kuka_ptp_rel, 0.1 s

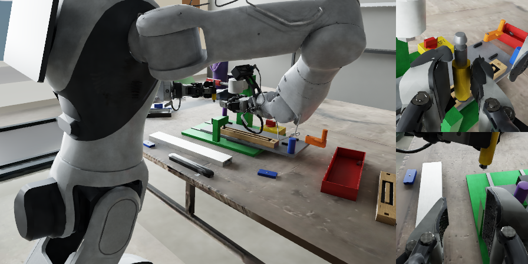R joints 26 -35 -56 -103 -34 -33 -42, 351 -78 185, 0 99 -14, 100 0 0, 32. L joints -12 -62 51 -130 -39 40 78, 374 4 210, 81 -58 -2, -57 -80 18, 15. Camera -370 -711 445, 64 68 -36, 73 -68 0

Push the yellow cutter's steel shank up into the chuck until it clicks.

L: PTP_REL {A1 -1.57, A2 -3.04, A3 1.68, A4 0.25, A5 2.99, A6 1.82, A7 -1.38}
L: GRIP(0.0)
